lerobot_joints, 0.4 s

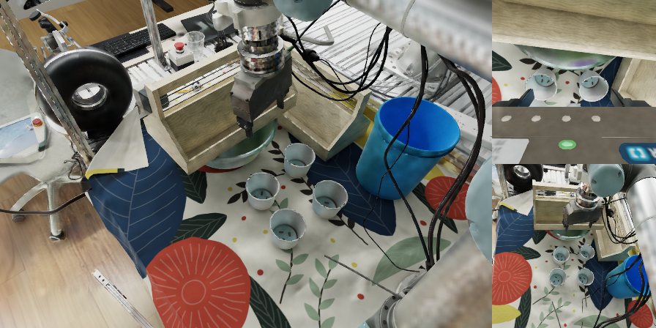R joints -7 -84 85 -86 -95 -16, 503 20 197, -11 -8 -99, 17 -98 6, 111. Camera 130 399 705, 47 -40 -79, -63 -77 1
{"j1.pos": -7.2, "j2.pos": -84.0, "j3.pos": 85.1, "j4.pos": -86.4, "j5.pos": -95.1, "j6.pos": -16.1, "grip.pos": 100}

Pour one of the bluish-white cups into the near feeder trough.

{"j1.pos": 13.5, "j2.pos": -84.7, "j3.pos": 106.1, "j4.pos": -83.9, "j5.pos": -120.1, "j6.pos": -34.4, "grip.pos": 100}
